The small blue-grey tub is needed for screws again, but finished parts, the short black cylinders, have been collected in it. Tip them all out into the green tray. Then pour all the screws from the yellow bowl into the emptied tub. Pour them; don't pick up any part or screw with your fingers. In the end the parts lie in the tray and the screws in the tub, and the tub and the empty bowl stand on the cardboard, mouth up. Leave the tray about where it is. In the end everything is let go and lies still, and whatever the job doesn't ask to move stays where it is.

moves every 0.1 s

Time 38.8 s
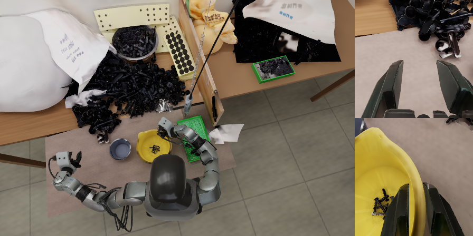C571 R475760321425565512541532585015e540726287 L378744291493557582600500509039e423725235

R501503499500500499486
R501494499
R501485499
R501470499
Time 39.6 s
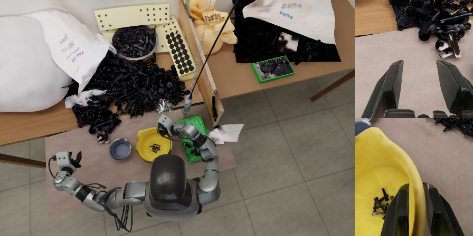C571 R476750321427567513543531585015e540723290 L378744291493557582600500509039e423725235

R497493500
R497493500
R496493500
R497494500
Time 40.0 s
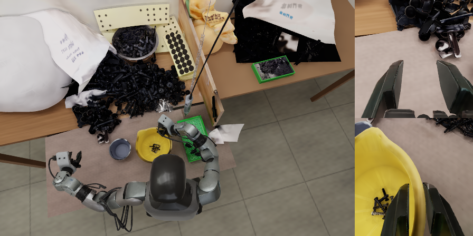C571 R476750321427567512543531585015e540722290 L378744291493557582600500509039e423725235

R498495500
R498497500
hold
hold
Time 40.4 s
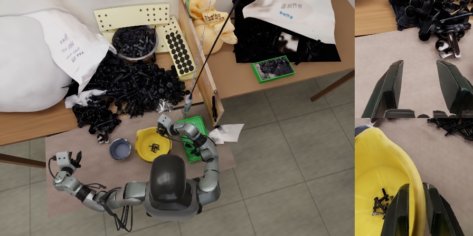C571 R475748321426566512542531585015e539722290 L378744291493557582600500509039e423725235

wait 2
R491488502508499500490
R481477504515498501490
R473469505521497502490
R470469508522497502490
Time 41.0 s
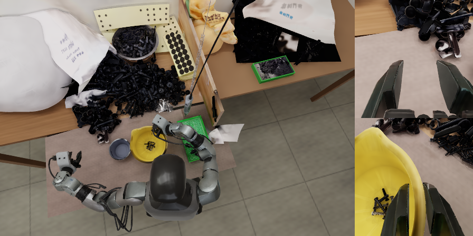C571 R468741321423561520538518591015e536721291 L378744291493557582600500509039e423725235

R468472511524498503490
R465476510524498503490
R465481510523498503490
R464482511523498503490
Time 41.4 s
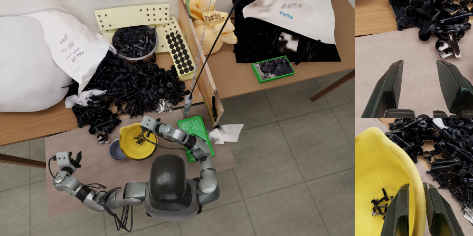C571 R455733322419550531533495594015e529719292 L378744291493557582600500509039e423725235

R478490510516500502490
R478491510517501502490
R472488509520500503490
R465486508523499504490
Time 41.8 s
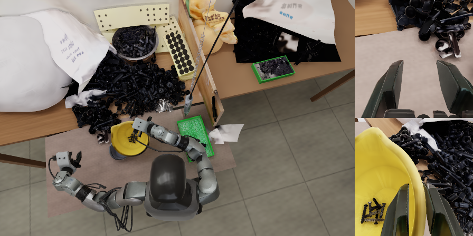C571 R444729324416539538532478592015e523719291 L378744291493557582600500509039e423725235

R466487508524499504490
R468489506525500504490
R470489504525500505490
R474490501525500505490
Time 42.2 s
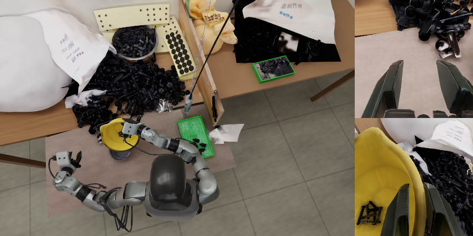C571 R433726325413522545532457584015e515718289 L378744291493557582600500509039e423725235

R476491497525499505490
R481492492525499505490
R484492489525499505490
R491490483526499506490
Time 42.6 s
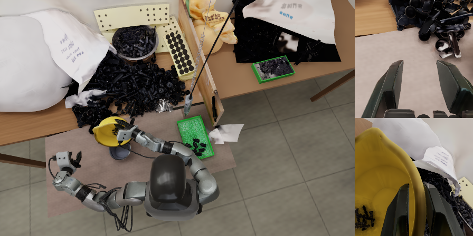C571 R426724322412503547535438570015e511719285 L378744291493557582600500509039e423725235

R495491478525499505490
R500490472524499506490
R503489468524498506490
R504491467522498506490
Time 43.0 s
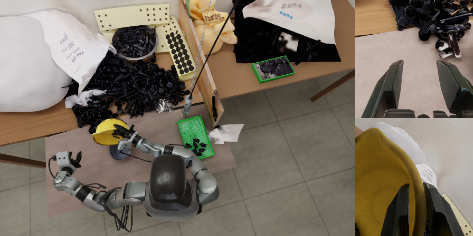C571 R426722315412485545539424552015e512723284 L378744291493557582600500509039e423725235

R505493468521498505490e508515493
R505495469519498505490e506514492
R506494472519499506490
R506495471519499506490
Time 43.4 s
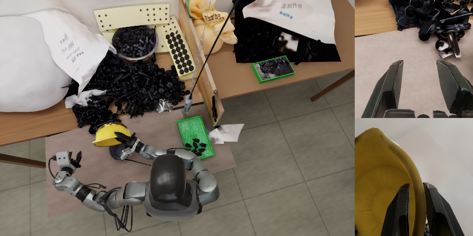C571 R429722306412472539543417536015e515727282 L378744291493557582600500509039e423725235

R506498471518499506490
R506499473517500505490
R505500476515500505490
R504500479513500504490
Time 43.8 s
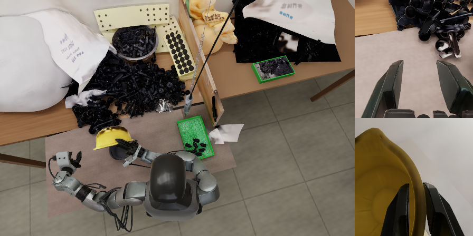C571 R431722299414461533547414522015e516729281 L378744291493557582600500509039e423725235

R503499486508500503490
R502500488507500503490
R502500488506500503490
R502501488507499503490
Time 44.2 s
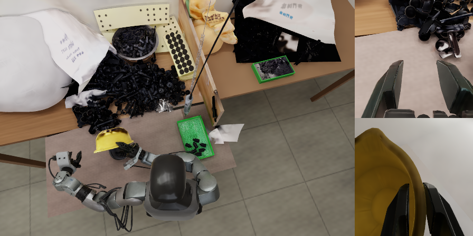C571 R431723296415457530549414515015e516730280 L378744291493557582600500509039e423725235

R503502489506500503490
R503502489506500503490
R502501488506500503490
R501500490505500502490
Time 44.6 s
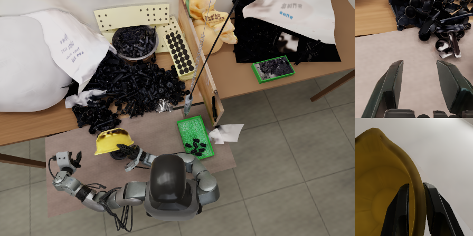C571 R432723294416454527551414511015e516730280 L378744291493557582600500509039e423725235

R501500492503500501490
R501500494
R500499495
R500499495
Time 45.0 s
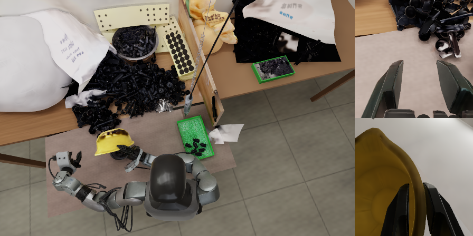C571 R432724294416453527551414509015e516730279 L378744291493557582600500509039e423725235

R500499495
R500499496
R500499498
R500499498
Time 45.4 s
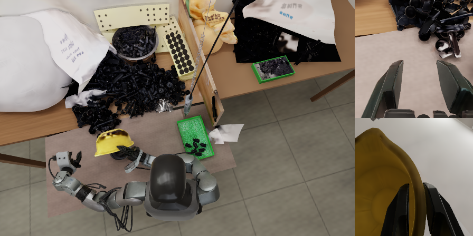C571 R432724293416452527551415509015e516731279 L378744291493557582600500509039e423725235

hold
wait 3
R497495512492500498490
R493490523485500496490
R491487534478500495490
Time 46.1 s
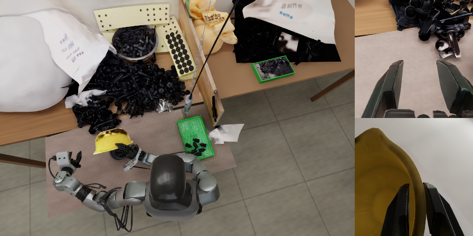C571 R430722296414458530548414517015e516729280 L378744291493557582600500509039e423725235

R491488537476500494490
R492493538475501494490
R492497537476501494490
R493502537476501494490
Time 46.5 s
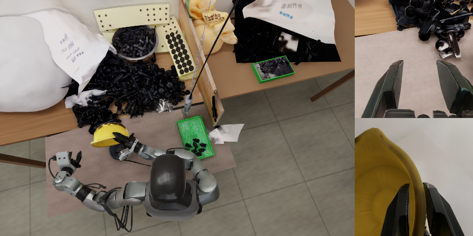C571 R427719306412473539542417537015e514726283 L378744291493557582600500509039e423725235

R494505537476502494490
R500507533475502494490
R505509530475502494490
R512510525476502494490
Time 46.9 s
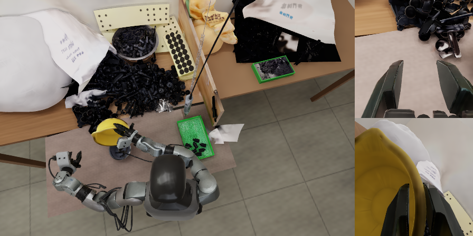C571 R427721318412495546536429561015e513722285 L378744291493557582600500509039e423725235

R515507519477501495490
R521505514477501495490
R524504510476501495490
R528504506476502496490e516503505
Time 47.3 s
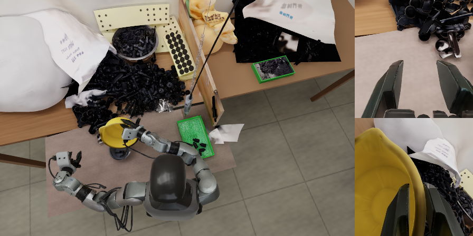C571 R435724323413515548533446577015e518722287 L378744291493557582600500509039e423725235

R531506503476502496490e516504503
R535507501477502496490
R537506500477501496490
R537509496477501496490
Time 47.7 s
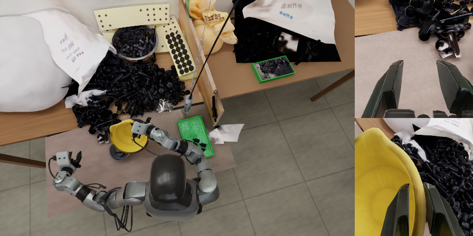C571 R447727324417533544534467588015e524723288 L378744291493557582600500509039e423725235

R536510494476501496490
R537513493476501496490
R536515492476501497490
R534520492477501497490
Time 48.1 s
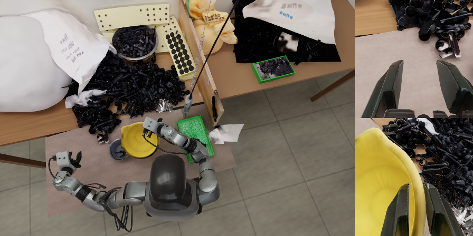C571 R460732323421549535536491593015e530724289 L378744291493557582600500509039e423725235

R531522492478501498490
R521515494485501499490
R517518494485501499490
R517524495484501499490
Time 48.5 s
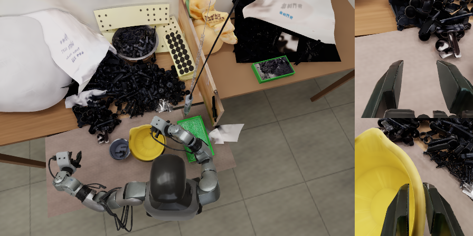C571 R469739321423558527539508592015e534726288 L378744291493557582600500509039e423725235

R515524496485500499490
R513526497485501499490
R510526497485501500490
R510527497485501499490
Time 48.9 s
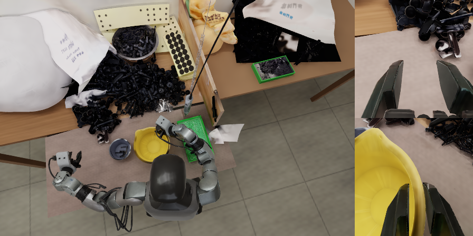C571 R473749321426564518542523588015e536727287 L378744291493557582600500509039e423725235

R506517498490500500490
R502514498494499501490
R500513498497499501490
R501513499
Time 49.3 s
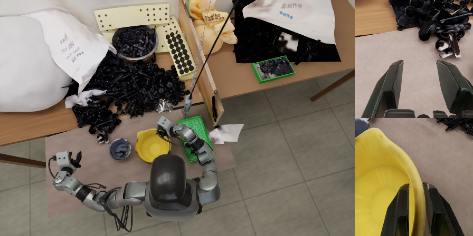C571 R474754320426566514542529586015e537728286 L378744291493557582600500509039e423725235

R501510501499499500490
R501508501
R501507501
R500506500499500501490
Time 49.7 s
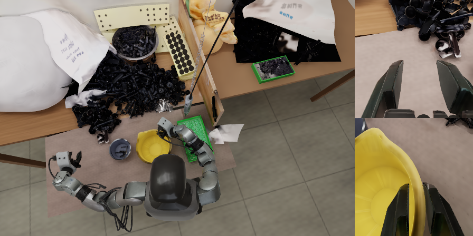C571 R475758321426566513542530586015e537729286 L378744291493557582600500509039e423725235

R501506500
R500506500
R501504501
R502503500
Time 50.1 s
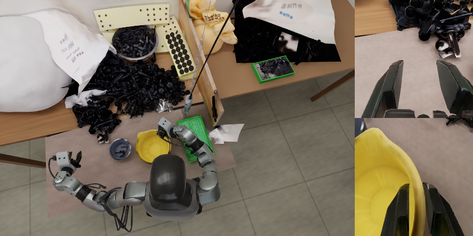C571 R474759321425565513542530586015e537729285 L378744291493557582600500509039e423725235

R502503499
R503503499
R503503499
R502503499
R503503499
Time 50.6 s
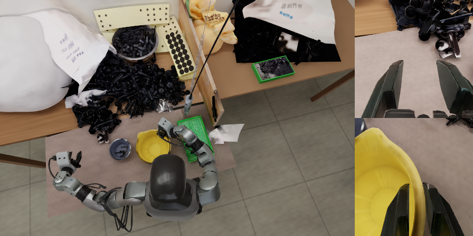C571 R474759321425565513541530586015e537729285 L378744291493557582600500509039e423725235

R503503499
R502502499
R502502499
R502502499
hold
R501501500499500500530
R500501500499500500530
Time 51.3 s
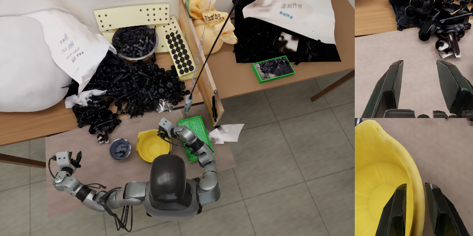C571 R476761320427567513543531585029e538729285 L378744291493557582600500509039e423725235

R498497501500499501523
R495493502501499503506
R496494502
R497496501
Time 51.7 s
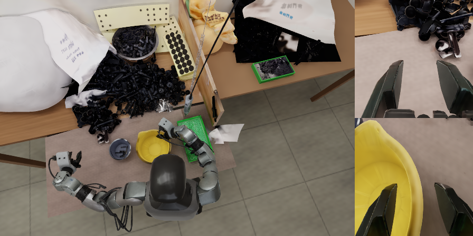C571 R475761321426566512542531585043e538729285 L378744291493557582600500509039e423725235

R498497501
R499498500
hold
R505482502
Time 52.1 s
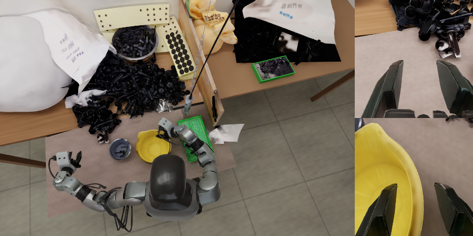C571 R475760321426566512542532585043e538729285 L378744291493557582600500509039e423725235

R510465505
R526458498507501501500
R538461489513503503500
R542471483514502504538
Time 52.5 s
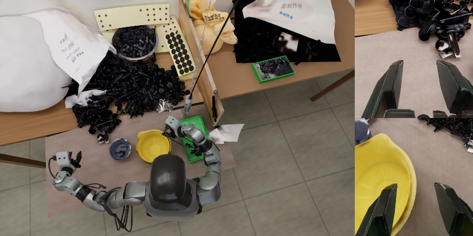C571 R485748320425563520544525586050e546728284 L378744291493557582600500509039e423725235

R536477483513501504538
R535484484511501504524
R522489489507500503506
R523490490507500502500
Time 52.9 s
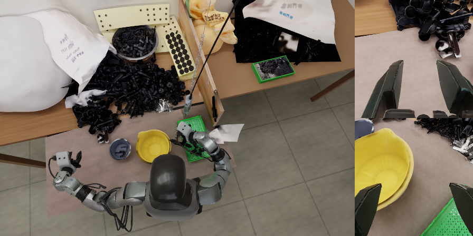C571 R496743315423558527544518588080e557730276 L378744291493557582600500509039e423725235

R528492488506501502500
R538494485507502502500
R524492491506501502500
R524492492506500502500
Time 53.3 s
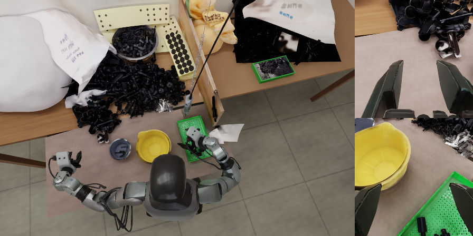C571 R507741311422554532545513588080e566729264 L378744291493557582600500509039e423725235

R530493490506501502500
R540496487506502501500
R527494493506501500500
R528493495507501500500
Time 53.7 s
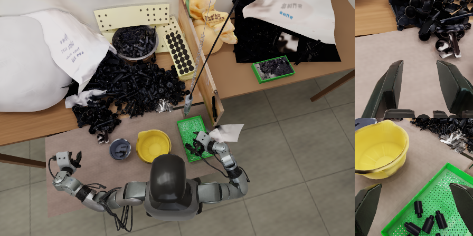C571 R517740306420550535545510589080e572726253 L378744291493557582600500509039e423725235

R533494492506501500500
R541497490505503499500
R532496495505502499500
R527497496505502499500
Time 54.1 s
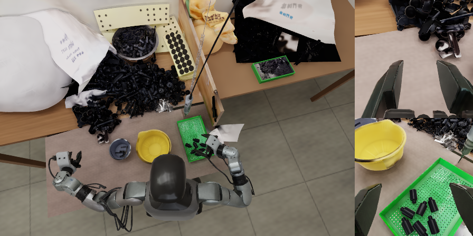C571 R528738303420546538546506589080e573724244 L378744291493557582600500509039e423725235

R525499496503502498500
R525500495502502498500e502493485
R521500496
R518501496
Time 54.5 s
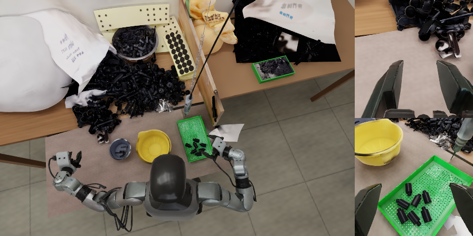C571 R534738302420545540546503589080e574723240 L378744291493557582600500509039e423725235

R515502496500502499500
R514503496
R513503497
R513503497500502498500
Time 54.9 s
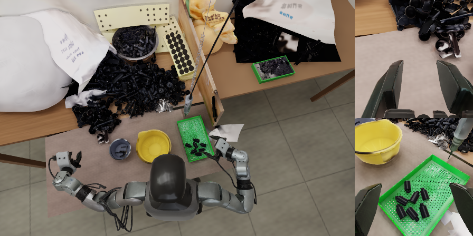C571 R537737301420543541546502589080e574723238 L378744291493557582600500509039e423725235

R513503497
R512504497
R509504498
R507504498
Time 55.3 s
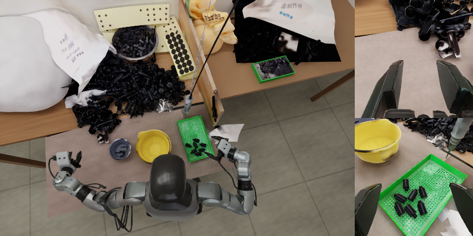C571 R539737301420543542546501589080e573723237 L378744291493557582600500509039e423725235

R506505498
R506505498
R505505498
R505505498
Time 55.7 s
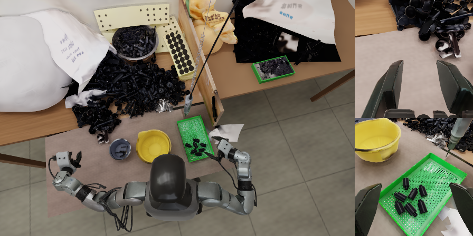C571 R539737300420543542547501588080e573722237 L378744291493557582600500509039e423725235

R504503499
R503502500
R502501500
hold
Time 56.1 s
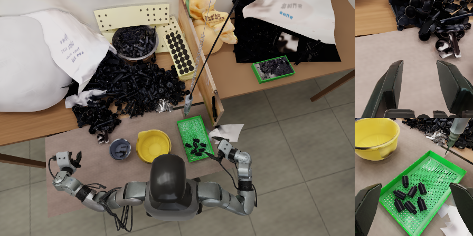C571 R540738300421545542548502588080e574722237 L378744291493557582600500509039e423725235

hold
hold
hold
hold
